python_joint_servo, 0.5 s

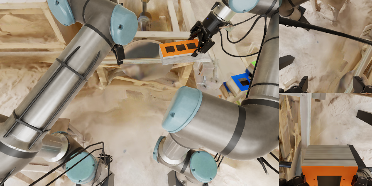R joints 64 -92 77 -60 -69 -127, 457 -221 416, -7 43 -90, -99 -13 2, 78. L joints 52 -101 81 -71 -92 24, 386 108 443, -1 -2 -100, 88 47 -2, 87. Camera -106 14 937, 54 -1 -84, -1 -100 0
right.servo_j([1.110, -1.600, 1.351, -1.044, -1.205, -2.208])
right.gripper.move(0.078)
left.servo_j([0.907, -1.757, 1.421, -1.239, -1.598, 0.425])
left.gripper.move(0.087)

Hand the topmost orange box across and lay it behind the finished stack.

right.servo_j([0.835, -1.414, 1.163, -1.056, -1.283, -2.331])
right.gripper.move(0.060)
left.servo_j([1.235, -2.027, 1.767, -1.308, -1.572, 0.270])
left.gripper.move(0.088)
